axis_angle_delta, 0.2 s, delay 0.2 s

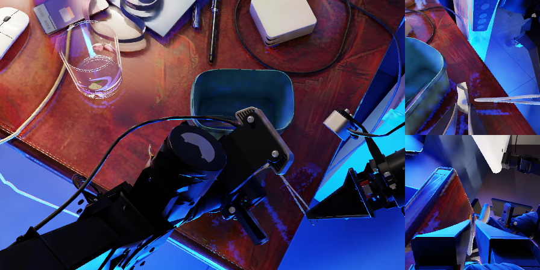R 297 -165 77, -31 84 -46, -25 39 89, 5. L 360 -100 63, 44 -70 -57, -84 -53 1, 12. Camera 159 -5 689, 36 -3 -93, 1 -100 4

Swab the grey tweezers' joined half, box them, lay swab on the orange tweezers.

right position: 0.8 0.1 0.1; rotation: -0.44 -0.64 0.63 5.1; gripper: 0.0
left position: -1.1 5.4 -0.1; rotation: 0.80 0.56 0.20 4.5; gripper: 0.7
